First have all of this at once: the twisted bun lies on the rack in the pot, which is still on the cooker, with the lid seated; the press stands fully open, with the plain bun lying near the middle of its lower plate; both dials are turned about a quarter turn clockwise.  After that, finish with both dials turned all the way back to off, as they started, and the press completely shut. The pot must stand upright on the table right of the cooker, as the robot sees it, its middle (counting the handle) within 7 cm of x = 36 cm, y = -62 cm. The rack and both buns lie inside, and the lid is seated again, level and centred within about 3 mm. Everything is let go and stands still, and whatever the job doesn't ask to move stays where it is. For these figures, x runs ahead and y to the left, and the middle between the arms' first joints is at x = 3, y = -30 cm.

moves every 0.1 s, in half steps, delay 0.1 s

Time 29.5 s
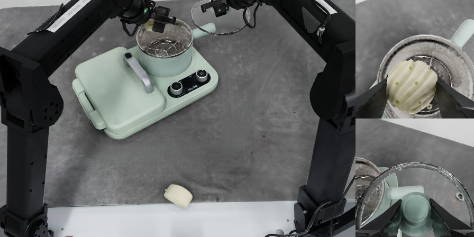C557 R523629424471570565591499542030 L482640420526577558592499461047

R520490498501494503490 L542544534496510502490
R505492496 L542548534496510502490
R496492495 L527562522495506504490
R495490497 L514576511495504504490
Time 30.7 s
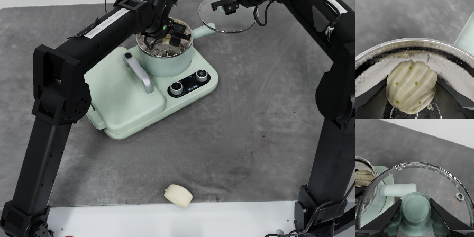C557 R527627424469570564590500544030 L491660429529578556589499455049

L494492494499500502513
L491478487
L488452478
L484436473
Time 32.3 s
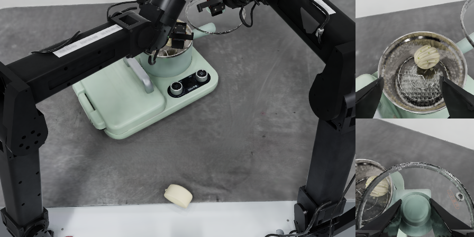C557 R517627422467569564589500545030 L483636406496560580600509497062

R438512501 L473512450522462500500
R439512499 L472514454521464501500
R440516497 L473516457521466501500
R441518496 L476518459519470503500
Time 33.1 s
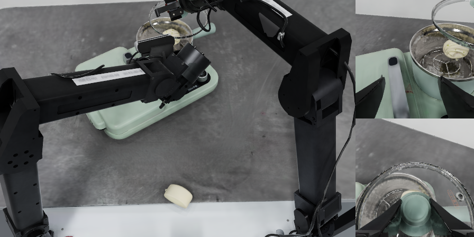C557 R494629421467569564589500546030 L478642389466541585594506534059

R464520496 L486528477513480506500
R469524497 L487526480511482505500
R479532499 L489524484511484505495
R487536501 L491522485511486505495
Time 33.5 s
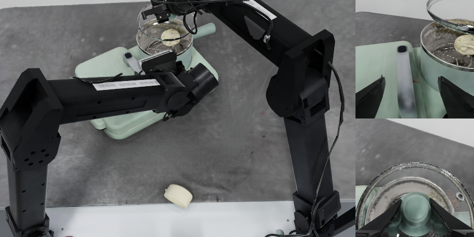C557 R487631421467569564589500546030 L476648386457535583589503545058

R495538504 L491520487511488505500
R498542503 L490518489510490504500
R499540502 L494516491508492505500
R499534502 L495514492508492505500
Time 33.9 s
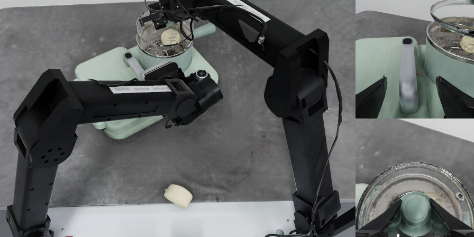C557 R485636421467570564589500546030 L476652384452531582586499550055

R501522503 L494510494506494506500
R502520501 L492506495506496506500
R502520501 L493506496505496508500
R503520499 L495506497505496508500
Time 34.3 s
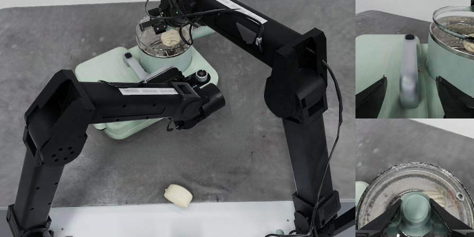C557 R485640421467570564589500546030 L476654383450529582585497553055

R501516498 L493504496502498508500
R499516497 L492498497500500507500
R499510497 L494498498500500507500
R500508496 L494498498500500507500
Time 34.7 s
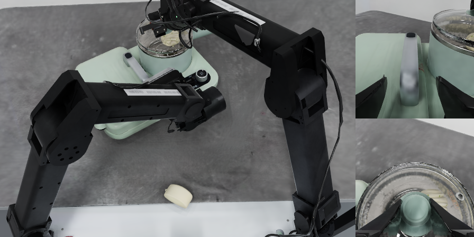C557 R485642421467569564589500545030 L476655383449528581584497554055

R500508496 L494496498501500506500
R502508497 L496498500
R502508497
R502508497
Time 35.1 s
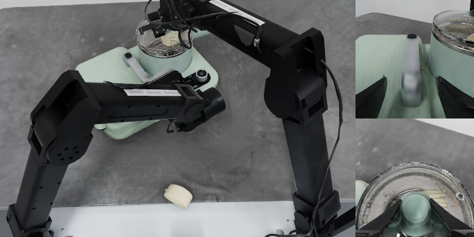C557 R484642421467569564589500545030 L476655383448527581584498554055

R502508497
R504508498
R504508498
R504506498
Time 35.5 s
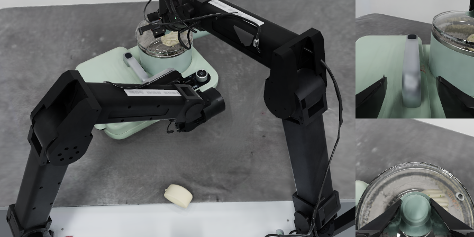C557 R484642421468569565590500544030 L476654383448526581584499554055

R504506498
R503506499
R503506499
R504506498
R503506499
R503504499
R503504499
R503504499
R503504499
R501504498
R501504498
R501504498
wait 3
R501496498
R501488498
R500482500
R494470506504500505490
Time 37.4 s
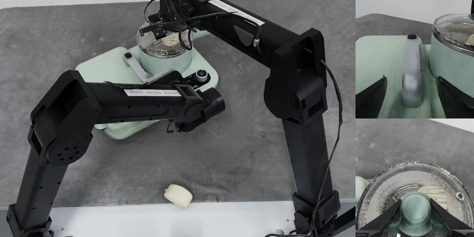C557 R485642420470571563590499544030 L476654383448526581584499554055

R496472507504500505490
R494476510506500506490
R490480512509500508490
R489484514509500508490
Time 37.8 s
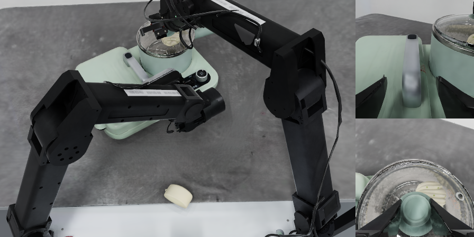C557 R486642419471573562590498544030 L476654383448526581584499554055

R489488514509500508490
R491494511507500507490
R492496509507498507490
R493500507506498506490
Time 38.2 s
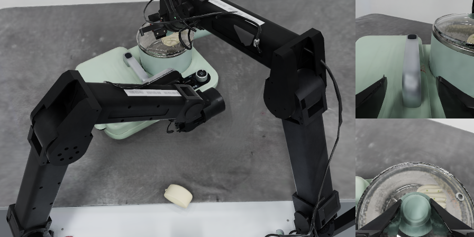C557 R486642420471571564590498543030 L476654383448526581584499554055

R491498506503498507490
R494498506
R494498506
R494498506
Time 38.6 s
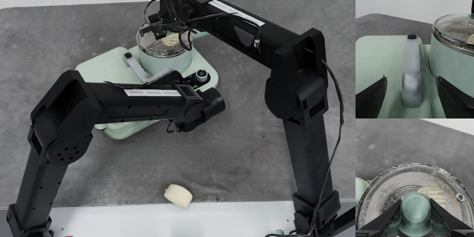C557 R486642420470570565590498544030 L476654383448526581584499554055

R494498506
R494498506
R494498506
R495498504
R496498502
R496496502
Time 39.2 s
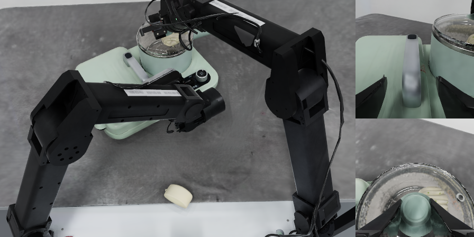C557 R485643420468570564590500544030 L476654383448526581584499554055

R497496501
R497496501
R497496501
R497496501
R499496502
R499496502
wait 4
L492504512499500502494
L483508523499500502494
L482510531500500500489
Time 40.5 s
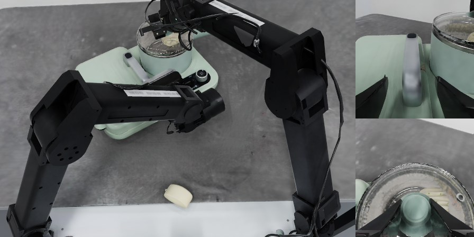C557 R485643421468570565590500544030 L475655383448526582585500553051

L481508533501500498492
L488506526501502498495
L495504518
L498504515
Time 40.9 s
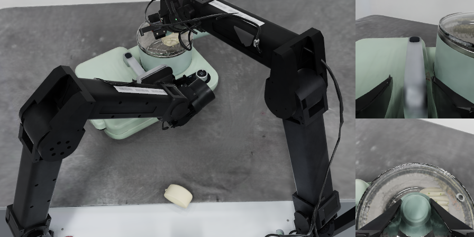C557 R485643421468570565590500544030 L471657389447525581584500554042

L498504515
L500504512
L502502508499502497489
L500502504499502497489
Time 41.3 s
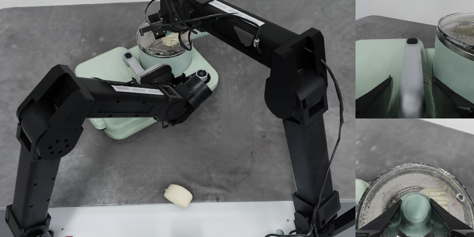C557 R485643421468570565590500544030 L470658390448525582584501554039

L501500503499502497463
L503500502498500496468
L502500501498500499479
L500500500500500500478
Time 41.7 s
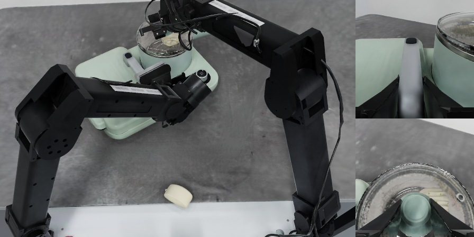C557 R485643421468570565590500544030 L471658391449526582585499553023

L500500500500500500478
L498494499502500497490
L497488498504500493490
L497484498505500492490
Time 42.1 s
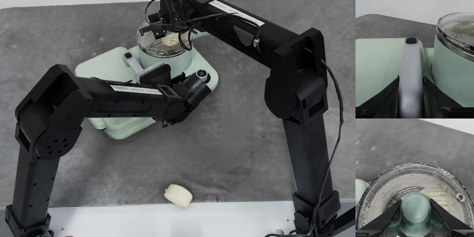C557 R485643421468570565590500544030 L471658391449526582585499553023

L497488498504500493490
L498492499
L498496499
L498496499
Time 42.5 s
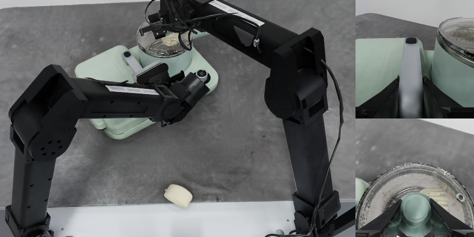C557 R485643421468570565590500544030 L470656391450526583585495553023

L498496499
L498496499
hold
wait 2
R500498500500500500517 L493480496508500488490
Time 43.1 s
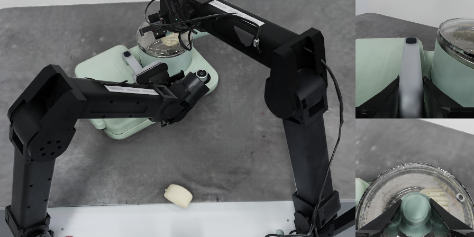C557 R485643421468570565590500544030 L470656391450526583585495553023

R500498500500500500517 L488464492514500478490
R502480494500500500519 L481452488519500470490
R507476481495500497507 L476450485521500466490
R519476470492488490507 L471450482523498465490
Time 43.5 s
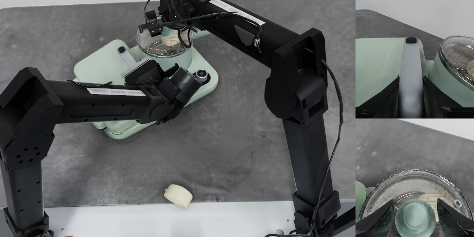C557 R485640422468568566590500544049 L468649389454526585582476551023

R527482461490478486500 L470452481523498465490
R534506458487466480500 L466456479524498466490
R536526459483462478500 L462458478524498466490
R537538460483458475500 L458462476524498466490
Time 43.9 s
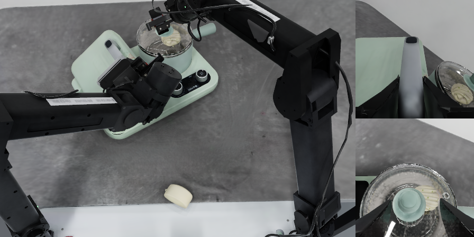C557 R489635417465572560584495554054 L462639385461524589573450546023

R539540458482458477500 L457466475524498466490
R539536458483458478500 L456470472523498465490
R538534455483458478500 L454474471521498466490
R538534455483456478500 L453478470523498465490
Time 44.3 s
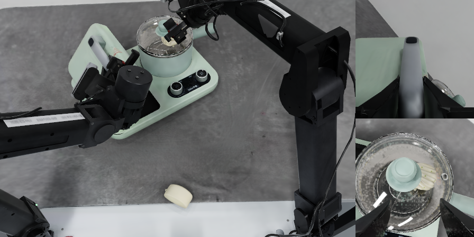C557 R497640413463581546568489572054 L454632380466519592558427537023

R537534457483456478500 L450482471523498465490
R535534460484456480500 L448488469523498465490
R531542458482456479500 L447492468521498466490
R527548458481456478500 L447496468521498466490
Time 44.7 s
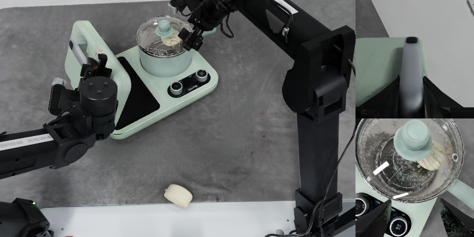C557 R503643409464587535550486585054 L446628375469513594541413526023

R523546460480458480500 L447500468521498466490
R520548461481458481505 L447506468521498466490
R519550460480458483505 L447510468521498466490
R515550462480456483500 L448514469521498466490
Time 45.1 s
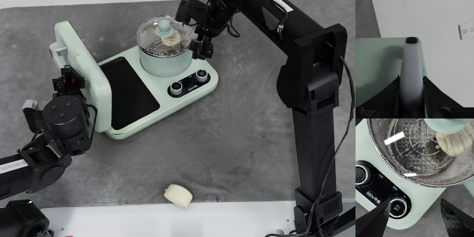C557 R508651405470594519523487596057 L434627368471505596515402510023

R515550462479458482500 L450518471521500466490
R515554462479460482500 L455518474519500470490
R515554462480462483500 L460520477516500475490
R510554469486474489500 L473516483511500483490
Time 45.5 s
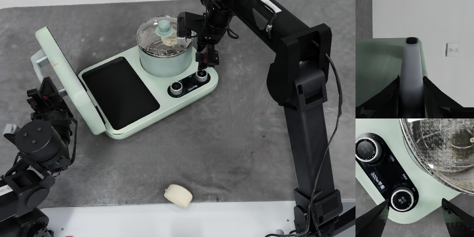C557 R510659402478597506498493600059 L425629362471498596492400495023

R504552474489488495500 L483512489506500487490
R500544478491496499493 L492508495502500497522
R497530482491498499493 L497506498500500500522
R497516482491498499488 L497506482500498500522
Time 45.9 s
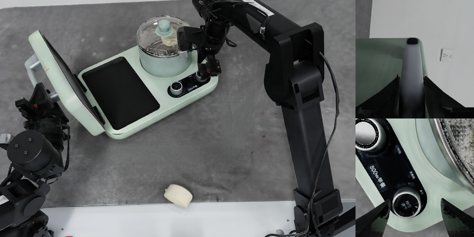C557 R511667401481598502491496600055 L422631360470496595484402491033

R499512483493498500492 L506500468500504500506
R500510486493498500469 L507504452499504502507
R499508490494498501472 L508508446496504507505
R498506499499524502484 L519502448494514517506
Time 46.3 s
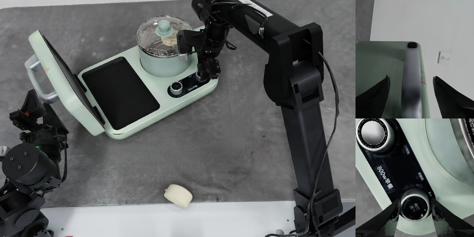C557 R511668398482598499491499600034 L421631353470495595482402490049

R497506501499548502486 L529496454491524525500
R498504503499582502486 L540494464488530533500
R498504503499604502486 L544494469487532535500
R498504503499620502490 L543494473487534535500
